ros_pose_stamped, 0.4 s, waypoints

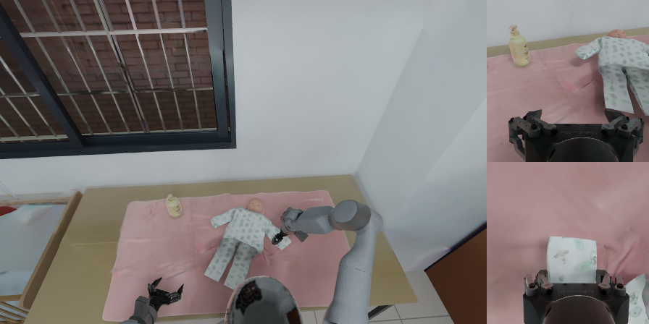R 534 -172 46, 16 17 -97, -66 75 2, 71. L 301 329 177, 78 -25 -57, -30 -95 0, 102. Camera -82 35 1307, 69 -3 -72, -4 -100 0
right_pose: {position: {x: 0.5343, y: -0.1717, z: 0.0455}, orientation: {x: -0.352, y: 0.929, z: 0.051, w: 0.108}}
right_gripper: {position: 0.0707}
left_pose: {position: {x: 0.3012, y: 0.3291, z: 0.1773}, orientation: {x: 0.877, y: -0.136, z: 0.456, w: 0.073}}
left_gripper: {position: 0.1018}

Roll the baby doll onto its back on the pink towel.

right_pose: {position: {x: 0.6042, y: -0.1748, z: 0.0455}, orientation: {x: -0.444, y: 0.888, z: 0.057, w: 0.110}}
right_gripper: {position: 0.0302}
